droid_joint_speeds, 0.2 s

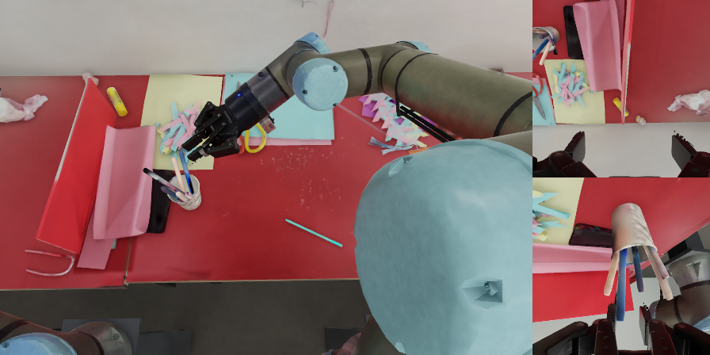R joints 100 -71 107 -92 -31 -118, 391 119 172, -44 79 -42, -90 -41 15, 27. L joints 73 -126 113 -103 -83 -14, 372 380 406, 45 1 -89, 1 100 1, 87. Camera 70 -22 754, 41 -1 -91, -2 -100 1

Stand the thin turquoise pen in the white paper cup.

[0.05, -0.03, -0.16, 0.11, -0.19, 0.25, 0.70, 0.00, 0.00, 0.00, 0.00, 0.00, 0.00, 0.00]
